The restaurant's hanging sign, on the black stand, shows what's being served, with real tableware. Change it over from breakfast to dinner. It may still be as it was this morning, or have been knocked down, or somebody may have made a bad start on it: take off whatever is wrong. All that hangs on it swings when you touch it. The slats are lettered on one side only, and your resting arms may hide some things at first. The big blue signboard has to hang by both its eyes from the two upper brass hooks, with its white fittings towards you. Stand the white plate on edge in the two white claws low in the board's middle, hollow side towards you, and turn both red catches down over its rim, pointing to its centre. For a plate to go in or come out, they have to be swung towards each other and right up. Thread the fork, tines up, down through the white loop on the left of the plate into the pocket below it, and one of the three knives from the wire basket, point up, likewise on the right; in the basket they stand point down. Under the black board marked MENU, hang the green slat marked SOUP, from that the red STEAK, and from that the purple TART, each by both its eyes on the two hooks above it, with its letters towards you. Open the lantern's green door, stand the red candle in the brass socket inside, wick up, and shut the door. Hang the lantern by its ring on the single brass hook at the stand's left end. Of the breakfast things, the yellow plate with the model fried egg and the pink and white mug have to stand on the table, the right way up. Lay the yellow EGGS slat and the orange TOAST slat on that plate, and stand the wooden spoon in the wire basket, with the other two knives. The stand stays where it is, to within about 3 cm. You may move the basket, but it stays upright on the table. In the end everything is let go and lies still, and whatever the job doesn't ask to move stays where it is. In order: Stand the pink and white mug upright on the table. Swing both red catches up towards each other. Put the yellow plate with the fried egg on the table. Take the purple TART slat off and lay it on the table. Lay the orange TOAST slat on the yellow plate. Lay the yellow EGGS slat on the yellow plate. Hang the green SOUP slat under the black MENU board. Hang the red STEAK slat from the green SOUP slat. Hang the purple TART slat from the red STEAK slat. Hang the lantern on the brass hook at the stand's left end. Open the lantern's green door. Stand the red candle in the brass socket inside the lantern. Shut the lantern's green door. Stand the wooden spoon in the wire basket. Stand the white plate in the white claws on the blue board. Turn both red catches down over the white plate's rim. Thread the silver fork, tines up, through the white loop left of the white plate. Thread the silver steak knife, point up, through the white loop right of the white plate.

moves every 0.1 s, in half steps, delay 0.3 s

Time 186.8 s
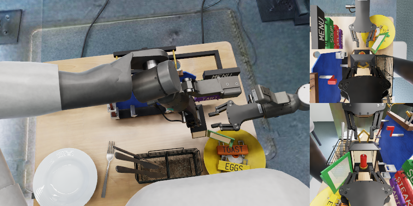C569 R543685305406532487486500599028e636625252 L530670303542590505512500401032e427587282

R513494504
R513494504
R513494504
R511494506
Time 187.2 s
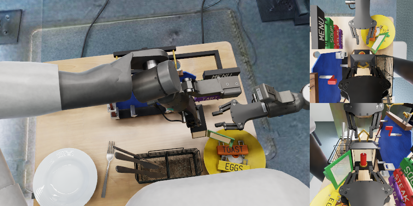C569 R545684305406532487486499599028e636623252 L530670303542590505512500401032e427587282

R507496505
R504496503
R502496502
R500496502
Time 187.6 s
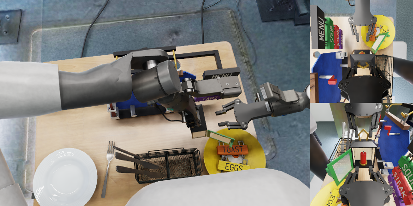C569 R547684305406532487487500599028e637623251 L530670303542590505512500401032e427587282

R500496502
R500496502
R500496502
R500496502
R500496502
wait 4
R514492478500500500495
R530484456502498498495
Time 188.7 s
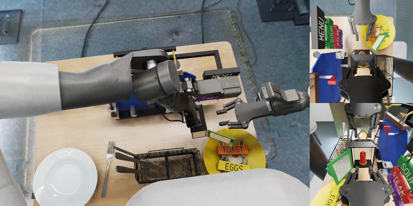C569 R547683305406532488487499599028e637621251 L530670303542590505512500401032e427587282

R536486441500498498490
R533484437498500498490
R531488440498500498490
R523486437498500500492
R518486432498500500494
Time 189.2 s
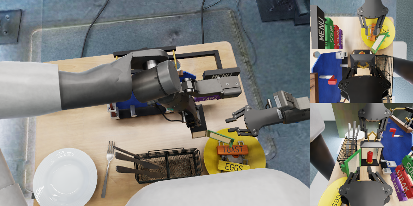C569 R553680297406533488486498599019e640613246 L530670303542590505512500401032e427587282

R514488433496500499495
R498492439496500501495
R484494440
R471500469
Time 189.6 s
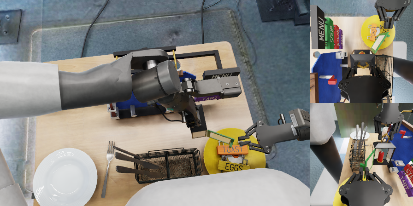C569 R558676285406533488486498599006e642600241 L530670303542590505512500401032e427587282

R464506500
R470504533
R483498554
R490498567
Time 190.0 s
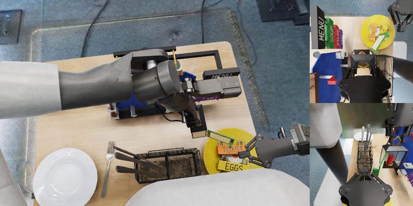C569 R554675277406533487486500599000e642595240 L530670303542590505512500401032e427587282

R492500568
R492498570
R494498570
R484498568
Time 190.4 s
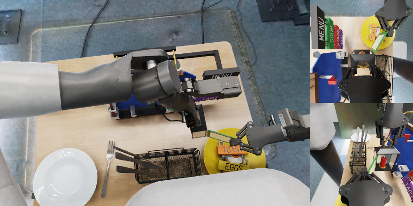C569 R550676286406532486486500599000e642604243 L530670303542590505512500401032e427587282

R477500565
R466504555
R458506545
R456506531
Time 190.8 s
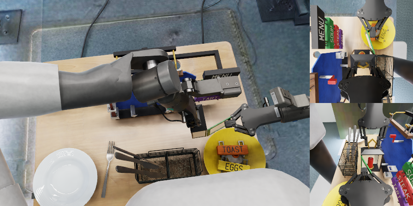C569 R548675299406532487486500599000e640614247 L530670303542590505512500401032e427587282

R460504521
R469504513
R477506506
R482506501
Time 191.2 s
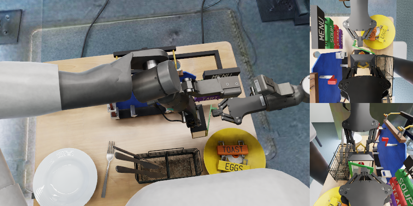C569 R540676307406532487486499599000e637623252 L530670303542590505512500401032e427587282

R484506499
R488504498
R490502498
R494500499
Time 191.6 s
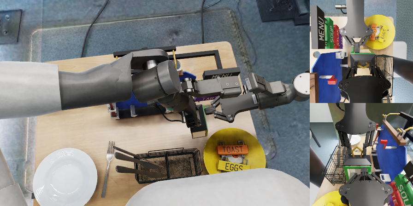C569 R535677308406532487486499599000e635625254 L530670303542591505512500401032e427587282

R500500500 L504496501
R512498500 L504496501
R520496501 L504496501
R524498504
R515500505
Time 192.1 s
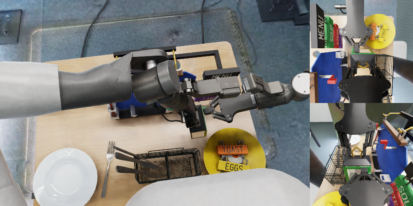C569 R535677308406532487486499599000e635625254 L530670303542590505512500401032e427587282

R513502504
R514500502
R516500503
R514500502
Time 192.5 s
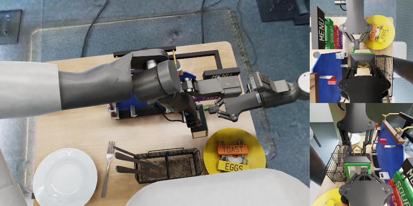C569 R538676309406532487486499599000e636624253 L530670303543590505512500401032e427587282

R514502502
R514502502
R508502501
hold
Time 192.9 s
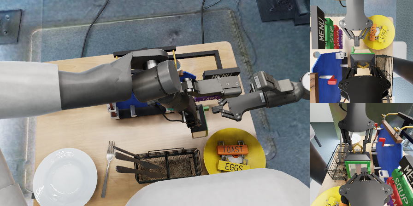C569 R541676309406532487486499599000e636623253 L530670303543590505512500401032e427587282

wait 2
L482504499502508500490
L466508498504518503490
L448512497503526505490
L442512496503530505490
